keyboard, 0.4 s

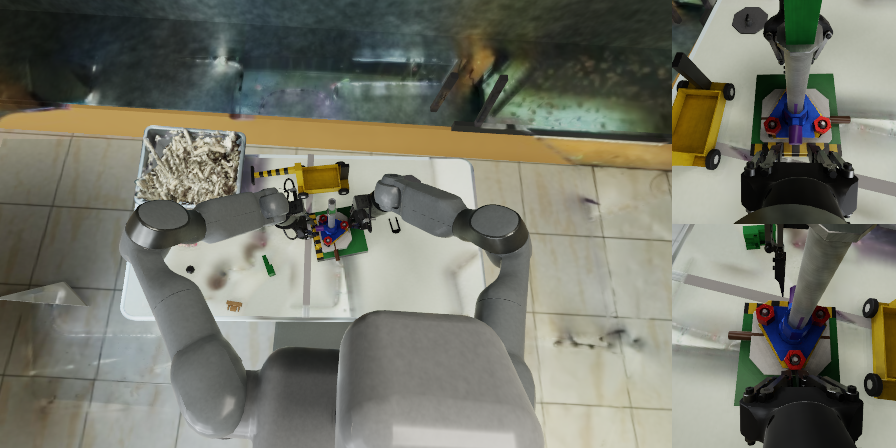R 62 1326 433, -34 94 -3, -24 -6 97, 8. L -51 1298 410, 41 91 9, 20 1 -98, 39. Camera 1388, 1 95 31, 100 -1 0

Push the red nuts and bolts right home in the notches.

R> r1 x1 L> a15 r52 s4 i1 l5 z5
